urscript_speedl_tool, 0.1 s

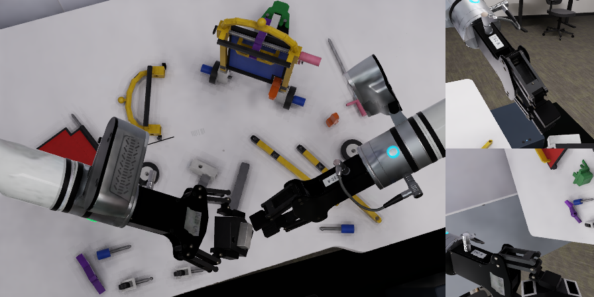R 55 679 88, -83 38 -41, 48 87 -16, 26. L 6 696 77, 84 50 -19, -16 -10 -98, 46. Camera 978, 0 97 26, 100 0 0

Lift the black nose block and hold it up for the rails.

speedl(in_tool([-0.004, -0.006, 0.049, 0.07, -0.04, 0.04]), a=5) # right
rq_move(172) # right
speedl(in_tool([0.000, 0.000, 0.000, 0.00, 0.00, 0.00]), a=5) # left
rq_move(246) # left
